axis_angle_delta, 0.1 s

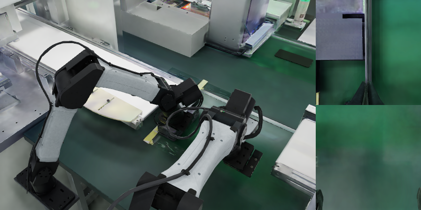R 305 -205 173, 45 1 -89, 1 -100 0, 97. L 428 27 45, 46 3 -89, 1 -100 -2, 2. Camera -214 -358 822, 59 44 -67, 60 -80 0

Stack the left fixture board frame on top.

right position: 0.0 0.0 0.0; rotation: -0.25 0.81 0.54 0.1; gripper: 9.8
left position: 0.1 -0.2 -0.1; rotation: -0.81 0.12 -0.57 0.8; gripper: 0.0
